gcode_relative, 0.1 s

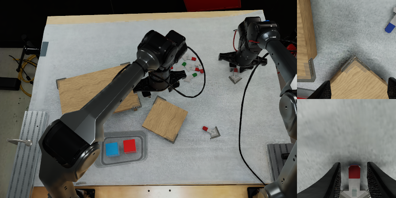R 445 -258 18, 1 0 -100, -16 -99 0, 29. L 319 28 120, 1 -1 -100, 29 -96 1, 60. Camera 18 48 837, 36 2 -93, -1 -100 -2

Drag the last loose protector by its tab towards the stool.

T1 G91 G1 X0.0 Y0.0 Z0.0 A0.0 B0.0 C0.0 S29.1
T2 G91 G1 X0.0 Y0.0 Z0.0 A0.0 B0.0 C0.0 S60.3
